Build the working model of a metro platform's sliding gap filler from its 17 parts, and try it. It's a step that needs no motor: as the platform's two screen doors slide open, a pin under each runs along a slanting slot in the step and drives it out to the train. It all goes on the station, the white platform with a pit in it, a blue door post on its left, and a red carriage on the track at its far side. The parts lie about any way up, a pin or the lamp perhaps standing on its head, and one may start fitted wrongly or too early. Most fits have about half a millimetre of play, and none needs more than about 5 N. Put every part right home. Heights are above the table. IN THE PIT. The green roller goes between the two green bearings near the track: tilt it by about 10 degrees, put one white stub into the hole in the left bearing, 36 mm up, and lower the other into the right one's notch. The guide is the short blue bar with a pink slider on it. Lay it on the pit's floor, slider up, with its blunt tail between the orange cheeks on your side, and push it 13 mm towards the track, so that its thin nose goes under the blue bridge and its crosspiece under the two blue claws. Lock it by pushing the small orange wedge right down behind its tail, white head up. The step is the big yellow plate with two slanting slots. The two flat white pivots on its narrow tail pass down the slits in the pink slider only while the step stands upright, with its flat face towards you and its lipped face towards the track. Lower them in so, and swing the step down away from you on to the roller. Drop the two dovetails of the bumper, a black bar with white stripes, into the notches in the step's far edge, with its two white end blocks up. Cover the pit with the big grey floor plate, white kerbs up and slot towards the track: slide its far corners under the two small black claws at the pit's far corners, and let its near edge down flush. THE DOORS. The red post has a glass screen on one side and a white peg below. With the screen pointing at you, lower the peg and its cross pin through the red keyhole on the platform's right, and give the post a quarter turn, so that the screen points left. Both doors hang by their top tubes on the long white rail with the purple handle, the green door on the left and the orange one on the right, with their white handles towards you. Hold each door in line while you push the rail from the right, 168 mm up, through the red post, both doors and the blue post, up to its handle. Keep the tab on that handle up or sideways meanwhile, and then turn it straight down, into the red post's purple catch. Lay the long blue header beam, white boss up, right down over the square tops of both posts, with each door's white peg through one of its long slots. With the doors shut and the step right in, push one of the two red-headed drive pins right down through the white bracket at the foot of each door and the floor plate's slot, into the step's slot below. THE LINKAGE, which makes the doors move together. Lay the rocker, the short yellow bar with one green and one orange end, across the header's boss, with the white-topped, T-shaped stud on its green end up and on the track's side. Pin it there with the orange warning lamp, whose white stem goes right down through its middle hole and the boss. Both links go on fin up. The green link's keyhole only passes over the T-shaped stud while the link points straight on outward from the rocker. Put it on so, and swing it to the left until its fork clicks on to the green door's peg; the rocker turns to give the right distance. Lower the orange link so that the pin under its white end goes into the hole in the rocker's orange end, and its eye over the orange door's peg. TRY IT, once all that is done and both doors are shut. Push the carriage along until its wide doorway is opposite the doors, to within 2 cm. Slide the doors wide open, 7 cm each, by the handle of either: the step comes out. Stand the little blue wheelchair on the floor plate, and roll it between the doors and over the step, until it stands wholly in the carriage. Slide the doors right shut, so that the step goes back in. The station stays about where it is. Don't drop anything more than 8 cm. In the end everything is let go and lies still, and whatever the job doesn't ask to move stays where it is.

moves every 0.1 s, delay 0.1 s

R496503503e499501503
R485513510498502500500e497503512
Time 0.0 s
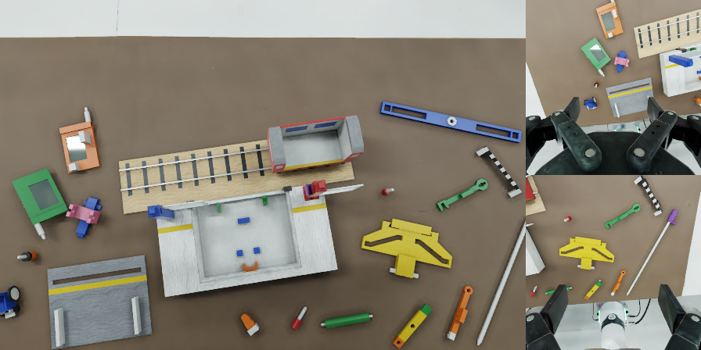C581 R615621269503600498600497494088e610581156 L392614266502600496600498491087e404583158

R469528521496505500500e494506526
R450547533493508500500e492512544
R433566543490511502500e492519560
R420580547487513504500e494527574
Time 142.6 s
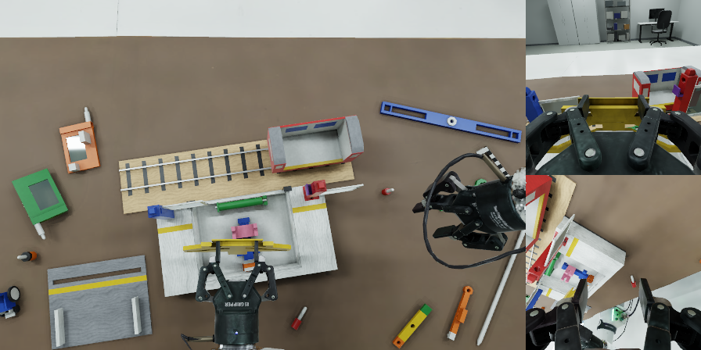C581 R581660259469595489566513426053e632584151 L492672250493518598600502507065e406586164

R560489516509504474500 L506499515520489493490
R552488514508503477500 L508498513518495497490
R538489512506503483500 L508498511514498500490
R528490510505503486500 L503500510509499500490
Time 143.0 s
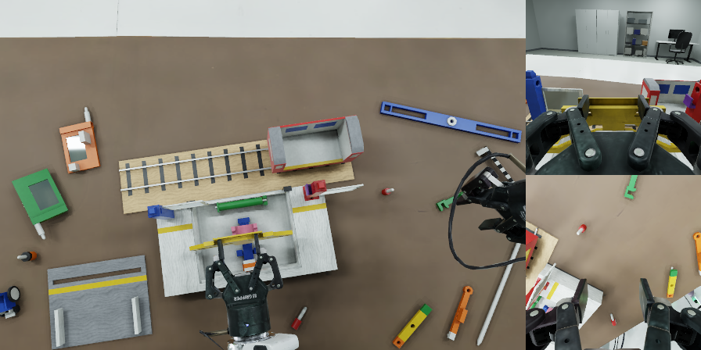C581 R597659262491599496567503426053e632583148 L493674252485507599599496515065e430584144

R515491508504503491500 L501498511505499499490
R507492507503503494500 L500497511503499498490
R502492506502503497500 L500497511501499497490
R501493505502503497500 L500498510501499497490
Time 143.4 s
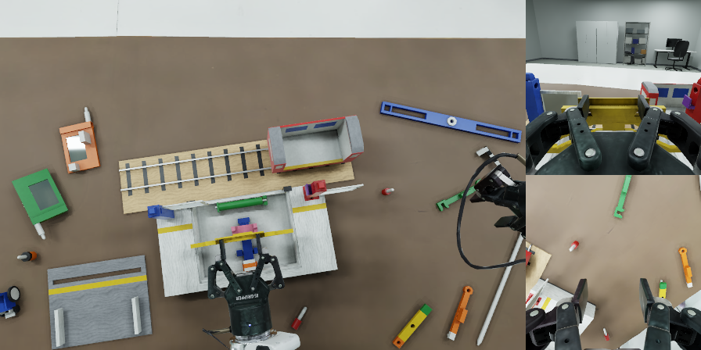C581 R602658262498600498568500426053e631583147 L494675252485502599599497515065e437587136

R501493505502503498500 L501498508
R501493505502503498500 L501498504
R501493505502503498500 L501499501
R501495505501502498500
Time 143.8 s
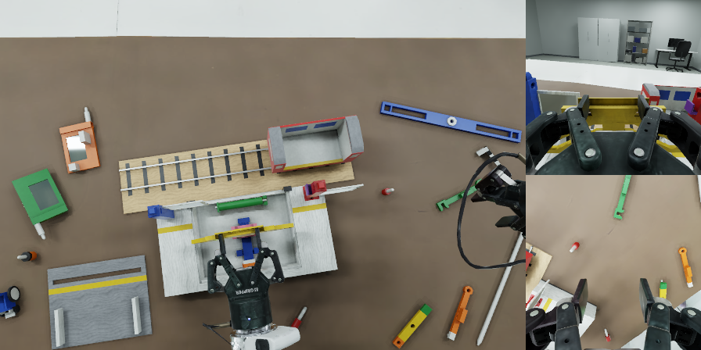C581 R602657263499600499567500425053e631583147 L494674254484503599598494516065e438587137

R501498503
R501500502
L501499499
L501499499
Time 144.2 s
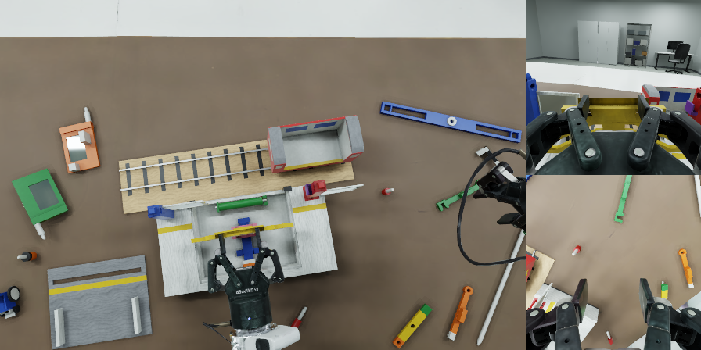C581 R602656264501600500565499424053e630583147 L494674255484501599599494516065e440588135

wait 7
L499502498500500500490
L499503497501500501490
L499504497
L499505497
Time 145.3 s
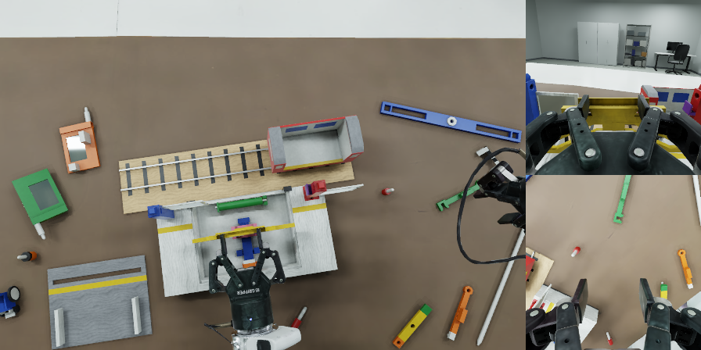C581 R602656264501600500565499424053e629583148 L494674254484501599599494516065e440588134

L499506498
L498507499
L497506499
L497506500
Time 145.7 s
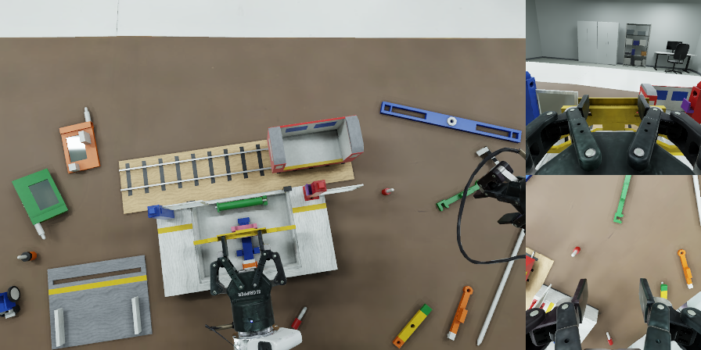C581 R602656264501600500565499424053e629583148 L495675253484501599599494516065e441588134

L496505501
L496505501
L495505501
L494505501
L494504501
L494503500e499499504
L494503500e496498506
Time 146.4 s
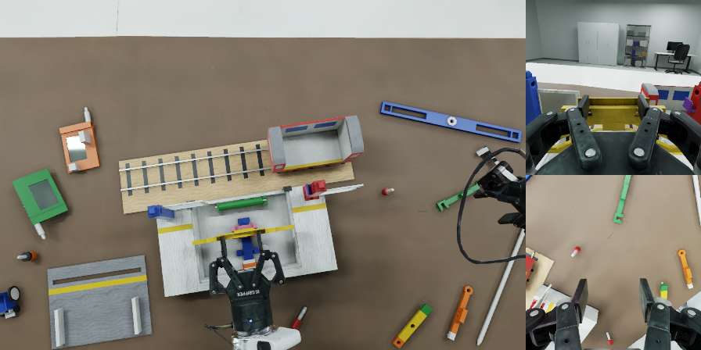C581 R603656264501600500565499424053e629583148 L494675253484501599599495516065e441589134

L494501500
R498500499 L496499500
R498500499 L496499500
R498500499 L496499500
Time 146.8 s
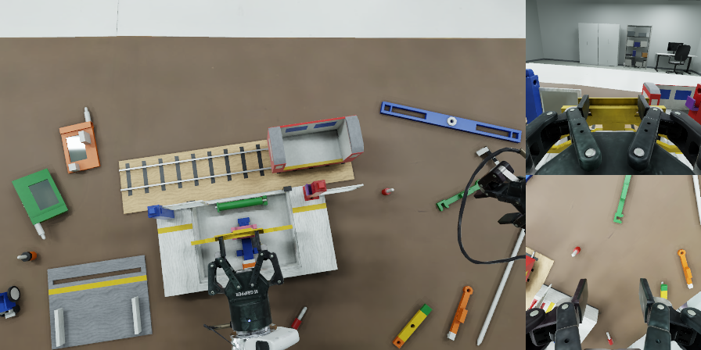C581 R603656264501600500565499424053e629583147 L493676253484500599599495516065e442589134

R498500499 L496499500
R498501499 L497500501
R498501499 L498500501
R498501499 L499501502
R498501499 L499502501
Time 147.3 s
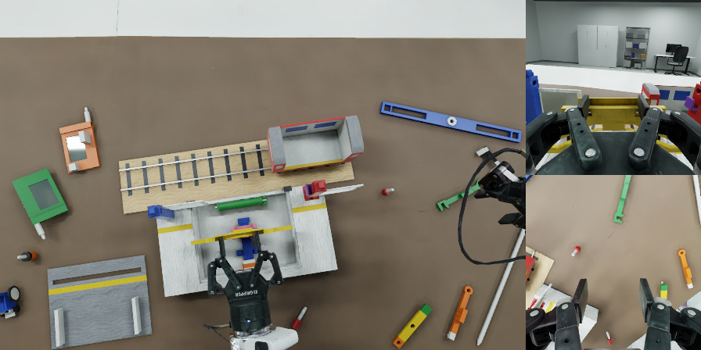C581 R603656264501600500566499424053e630583147 L493676253485499599599495515065e442589134

L499504501
L499505501
L499505501
L500504501
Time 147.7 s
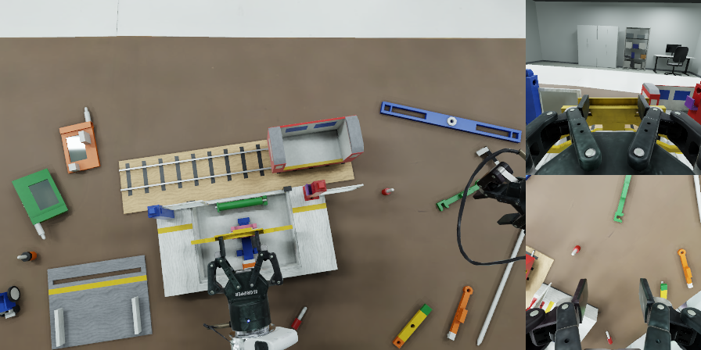C581 R602656264501600500566499425053e630583147 L493676253485499599599495515065e442589134

L500504501
L500503501
L500503501
L500503501
L500503501
L499502501
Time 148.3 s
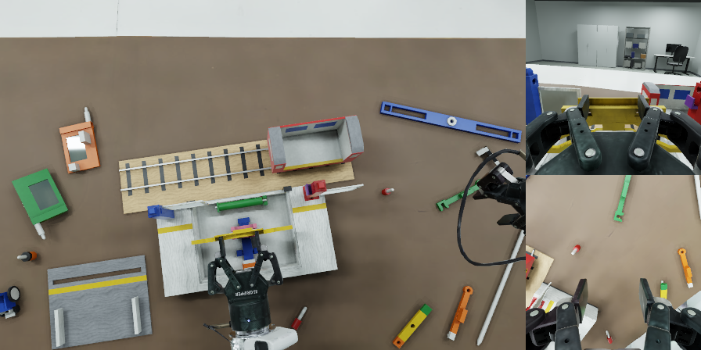C581 R602656264500600500566500425053e630583147 L493677253485499599599495515065e442589134

hold
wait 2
L501501501
L502501501500500502490
L503501500500500503490
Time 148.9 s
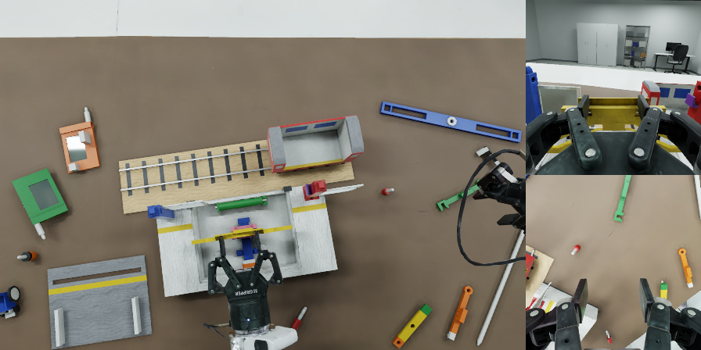C581 R602656264500600500566500425053e630583147 L493678253485500599599495515065e442589135

L505500500500500504490
L506501500500500505490
L506501500500500505490
L505503500501500504490
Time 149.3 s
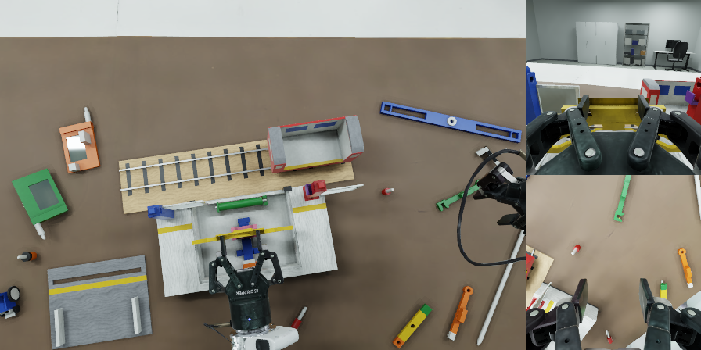C581 R602656264500600500566500425053e630583147 L494678253485501599599497515065e443589135

L504504500501499503490
L503504500502499503490
L503505500
L503504499e511506495
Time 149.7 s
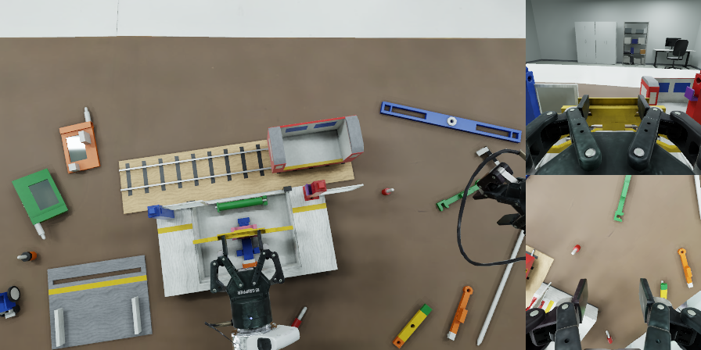C581 R602656264500600500566500425053e630583147 L495679254486501599599499514065e444590134

L502504499e508505496
L502504498
L501504498
L501504499
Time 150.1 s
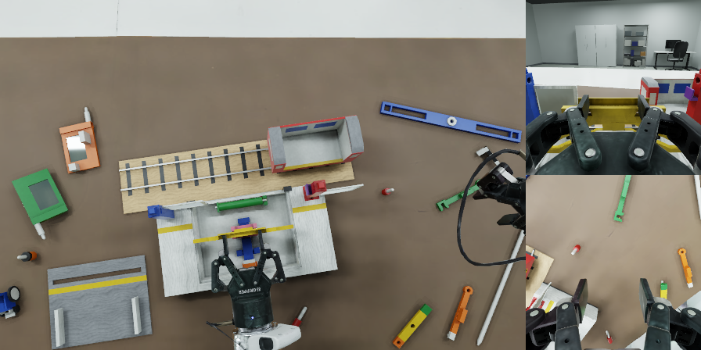C581 R602656264500600500566500425053e630583147 L495679254485499599599500515065e445591134

L501504499
L501504499
L501504499
L501504498
L501504498
L501504498
L501504498
L501504498
L501504498
L501504499
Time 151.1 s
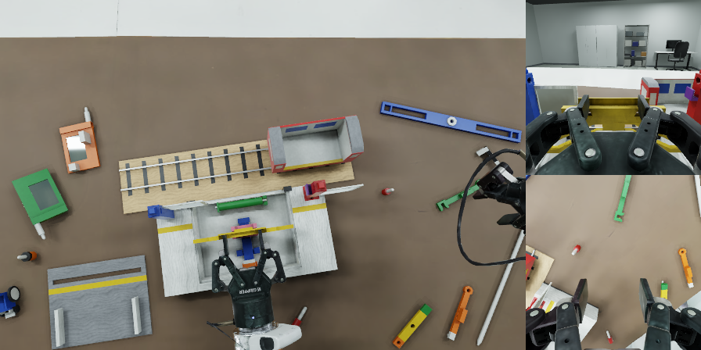C581 R602656264500600500566500424053e630583147 L495679254485499599599500515065e445591135

L501504499
L500504504494500499490
L499505510488500498490
L498506514481500497490
L497508517475500495490
L496510516470500494490
L496512514468501493490
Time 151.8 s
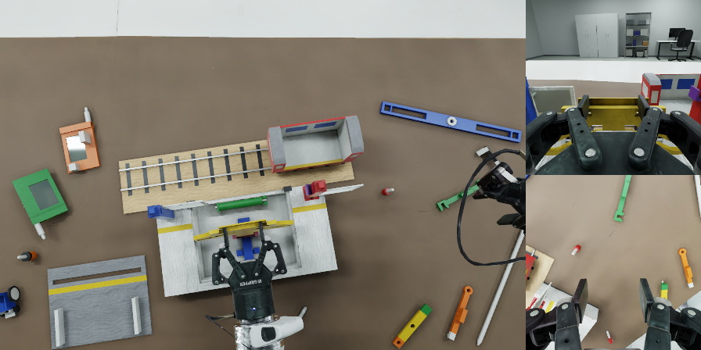C581 R602656264500600500566500424053e630583147 L495679258484510598599502516065e442589138

L497514511468501493490
L497515507469502493490
L499516505470502493490
L500516503471502494490
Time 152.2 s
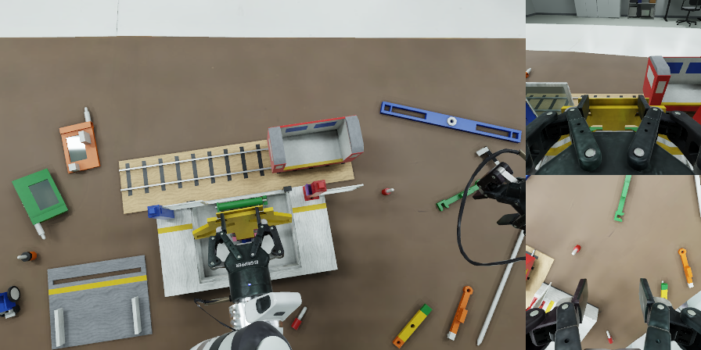C581 R602656264500600500566500424053e630583147 L493683265484542590599500517065e430585148

L501517503473502495490
L501517504474502496490
L501516506476502497490
L501516509477501498490
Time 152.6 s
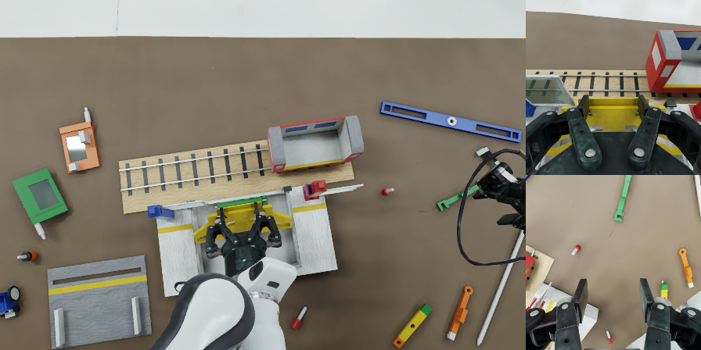C581 R602656264500600500566500424053e630583147 L493687266488564575599500517065e427584152

L502516511480501499490
L503516512481501501490
L503515510484501501490
L504514509486501501490
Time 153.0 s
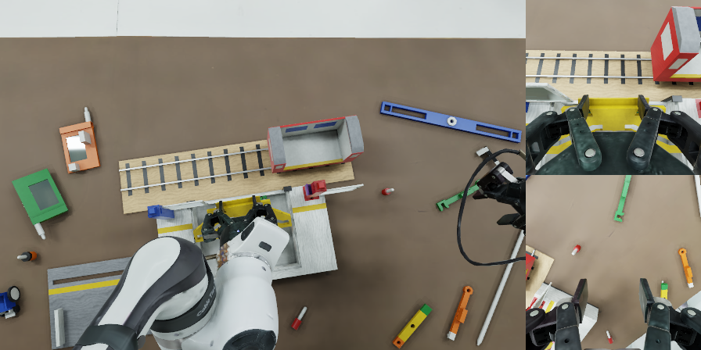C581 R602656264500600500566500424053e630583147 L492692269491581557599499517065e431586153

L504513507487501501490
L503512506487501500490
L503512505487501501490
L503513505486501501490
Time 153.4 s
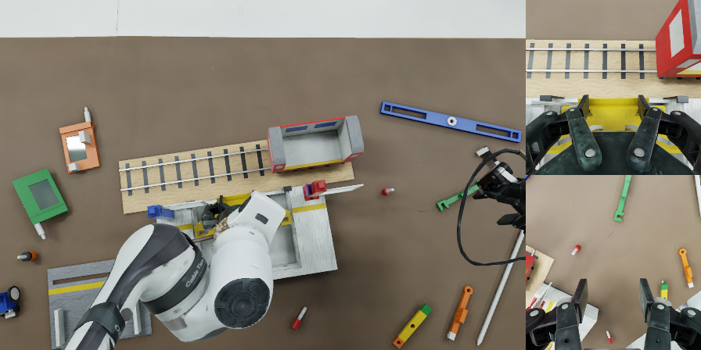C581 R602656264500600500566500424053e630583147 L492697272494590543599499516065e436588157

L503513504486501501490
L504513504486501501490
L504513504485501501490
L504514503485501501490
